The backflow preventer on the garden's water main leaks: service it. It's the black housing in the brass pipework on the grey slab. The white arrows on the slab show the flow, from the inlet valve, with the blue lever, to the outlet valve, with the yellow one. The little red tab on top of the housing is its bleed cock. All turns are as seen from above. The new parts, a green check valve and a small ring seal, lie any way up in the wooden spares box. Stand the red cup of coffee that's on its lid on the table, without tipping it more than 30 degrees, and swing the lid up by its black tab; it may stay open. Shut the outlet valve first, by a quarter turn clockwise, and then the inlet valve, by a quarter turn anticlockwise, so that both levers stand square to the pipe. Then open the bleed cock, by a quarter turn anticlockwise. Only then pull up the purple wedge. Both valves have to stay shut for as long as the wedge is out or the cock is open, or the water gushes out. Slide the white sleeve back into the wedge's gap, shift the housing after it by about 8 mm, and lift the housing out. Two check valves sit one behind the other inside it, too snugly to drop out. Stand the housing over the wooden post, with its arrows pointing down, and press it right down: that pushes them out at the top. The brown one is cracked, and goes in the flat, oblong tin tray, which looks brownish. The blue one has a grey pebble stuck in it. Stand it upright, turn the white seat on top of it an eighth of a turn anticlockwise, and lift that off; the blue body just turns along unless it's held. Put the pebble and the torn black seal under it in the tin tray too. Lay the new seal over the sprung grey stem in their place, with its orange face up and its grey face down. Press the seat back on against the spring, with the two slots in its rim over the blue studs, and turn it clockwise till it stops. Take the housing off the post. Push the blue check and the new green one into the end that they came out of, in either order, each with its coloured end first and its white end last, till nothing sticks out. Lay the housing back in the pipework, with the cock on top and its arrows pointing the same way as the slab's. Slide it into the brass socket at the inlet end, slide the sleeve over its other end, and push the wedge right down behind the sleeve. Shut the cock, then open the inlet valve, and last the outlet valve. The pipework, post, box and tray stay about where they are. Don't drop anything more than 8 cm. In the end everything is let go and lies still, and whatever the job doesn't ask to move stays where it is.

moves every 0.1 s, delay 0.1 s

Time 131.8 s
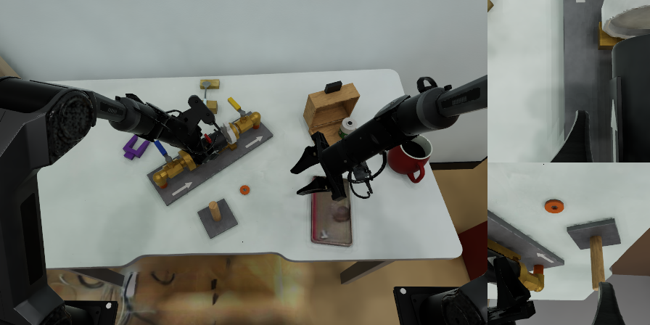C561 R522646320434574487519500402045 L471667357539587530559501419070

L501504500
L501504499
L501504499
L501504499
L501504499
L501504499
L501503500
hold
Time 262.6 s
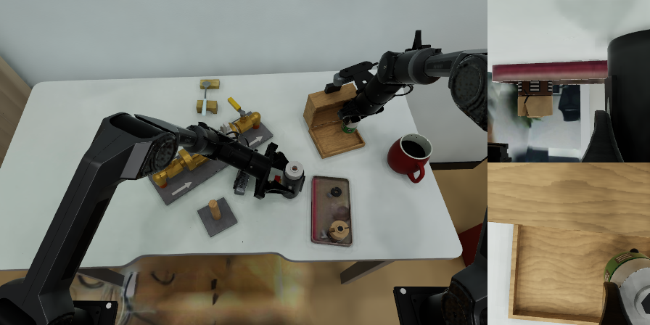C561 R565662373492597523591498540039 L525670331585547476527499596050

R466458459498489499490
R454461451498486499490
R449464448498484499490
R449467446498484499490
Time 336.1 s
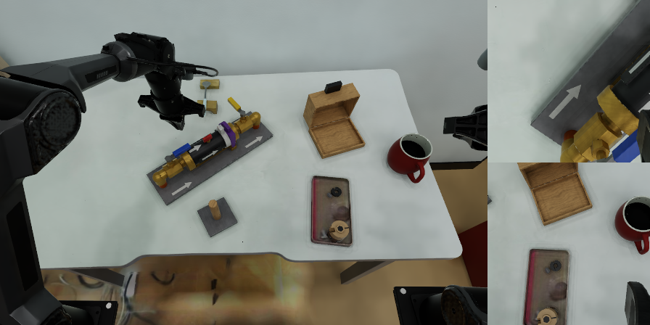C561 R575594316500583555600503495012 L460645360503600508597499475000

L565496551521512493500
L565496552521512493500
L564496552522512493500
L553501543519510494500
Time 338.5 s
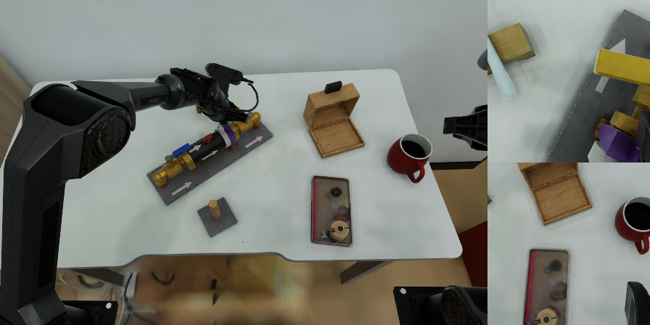C561 R575594316500583555600503495012 L486656371521589541590500455000

L506499496
L500499503
L496499507
L492489512
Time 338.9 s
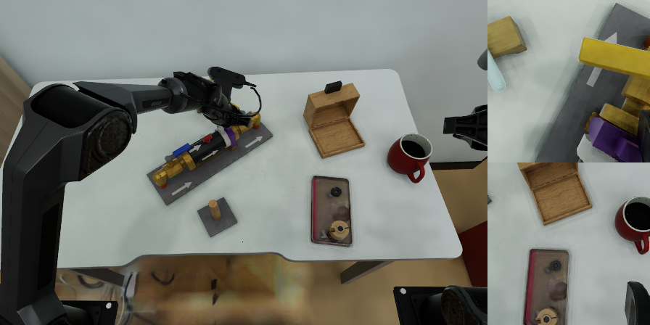C561 R575594316500583555600503495012 L487656370521589541589500455000

L490478516
L492473512
L495471507
L499480503
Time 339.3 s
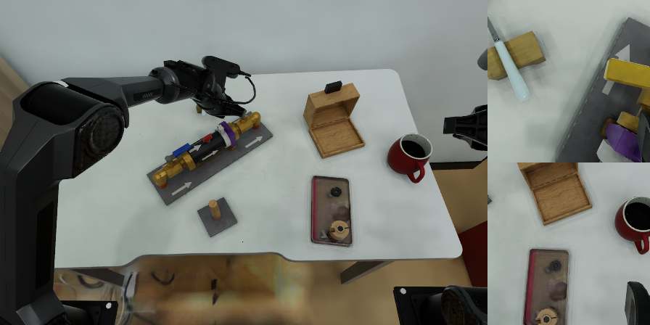C561 R575594316500583555600503495012 L484650374520589542589500455000

L501490501
L501497500
hold
hold
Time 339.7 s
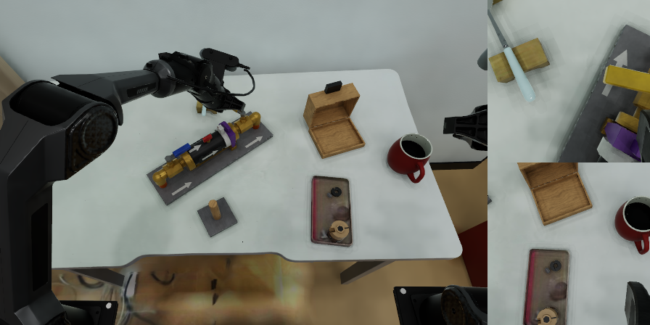C561 R575594316500583555600503495012 L484647374521589542589500455000

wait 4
L506496508
L510494516
L517493527
L520496532
L516505523
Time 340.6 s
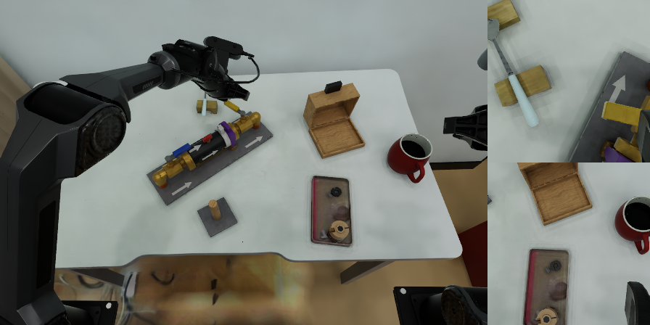C561 R575594316500583555600503495012 L487643382522587544589501455000

L510512512
L505514502
L502512499
L502507498
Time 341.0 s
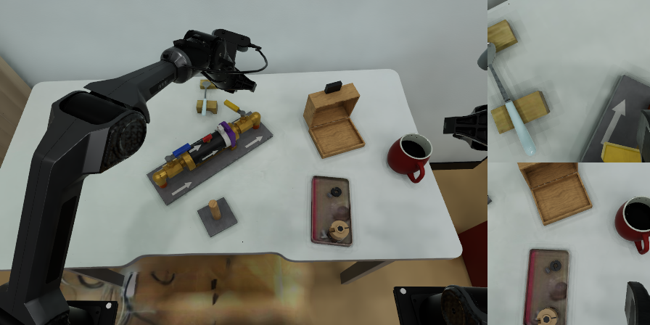C561 R575594316500583555600503495012 L490645387521588543589501455000

L502505498
L502504499
L502504499
L502504498
L501505498
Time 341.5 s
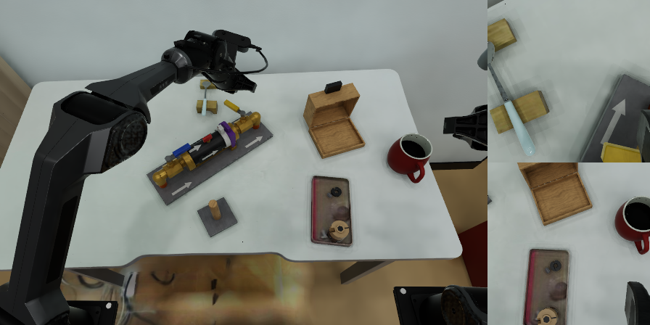C561 R575594316500583555600503495012 L490645387521588543589501455000

L501506498
L501505498
L501505498
L501505498
L501506498
L501505498
L501505498
L501505498
L501505498
L501505498
L501505498
L501505498
L500504499
L500503500
hold
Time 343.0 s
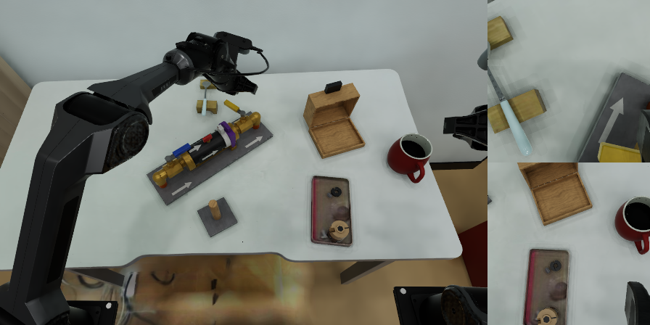C561 R575594316500583555600503495012 L491646386521588542589500454000

hold
hold
L500498501
L500498501
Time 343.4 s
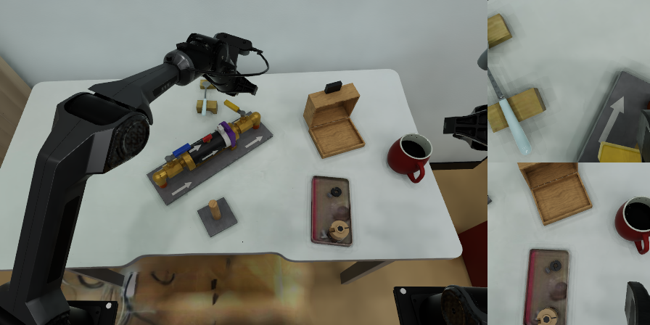C561 R575594316500583555600503495012 L491647386521588542589500454000

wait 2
L499503500
L499508500
L499518500
L499528500
L498529499
L497526498
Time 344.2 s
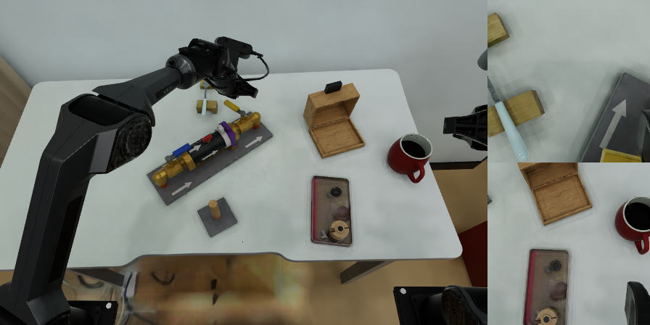C561 R575594316500583555600503495012 L491651386521588542589500454000

L494516495
L490508492
L486504486
L482504479
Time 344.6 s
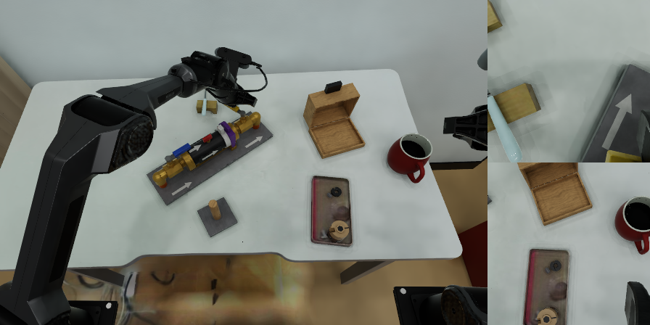C561 R575594316500583555600503495012 L491655385522588543589500454000

L484506474
L486509470
L491511468497499501500
L496513466496500501500
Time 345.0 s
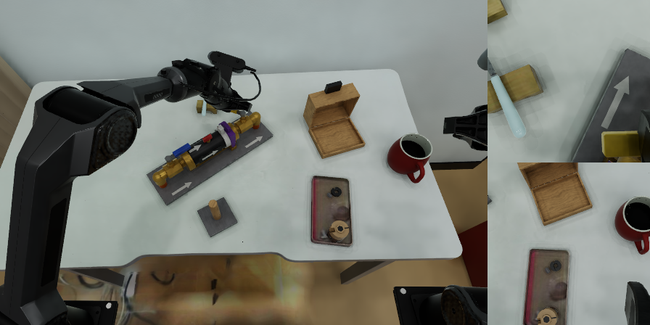C561 R575594316500583555600503495012 L488653379523586546589500455000

L500515469495500502500
L502515474495501503500
L501512482496501502500
L499509489
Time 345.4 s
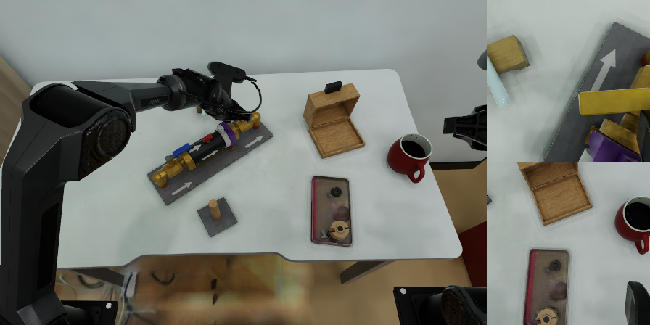C561 R575594316500583555600503495012 L488654372522587544589499455000

L494506497
L491503505
L488491509
L485480513
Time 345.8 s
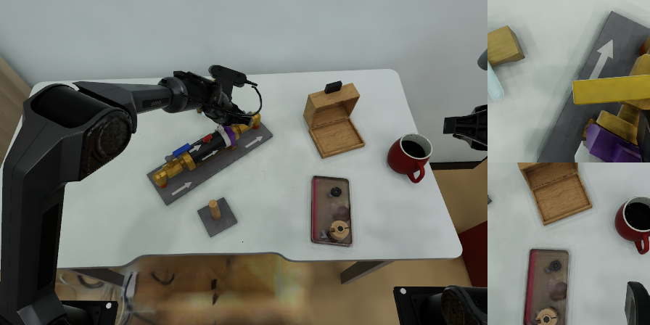C561 R575594316500583555600503495012 L488655371522588542589500454000

L488473511
L492469508
L496477504
L498487502
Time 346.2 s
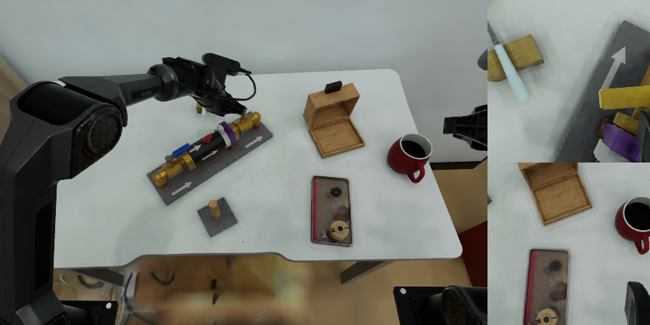C561 R575594316500583555600503495012 L485649374521589541589500454000

L498494501
L498496501
L498496502
L498496502
L498496502
L498496502
L498496502
L498496502
